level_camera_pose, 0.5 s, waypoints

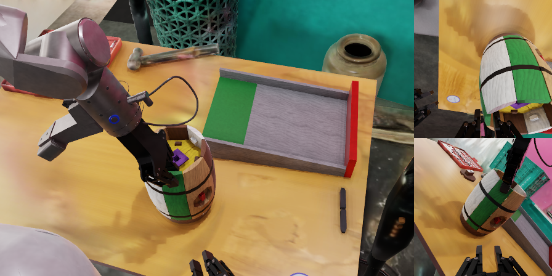R -56 621 248, -25 25 93, 75 -55 35, 18. L -100 559 371, 35 94 -4, 2 4 100, 18. Camera 725, -6 78 62, 100 8 0
R486655312475525593575445535018 L475640343535594496502504600018

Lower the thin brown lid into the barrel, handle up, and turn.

R486655312474525593575445536017 L470630345536593498498504600017
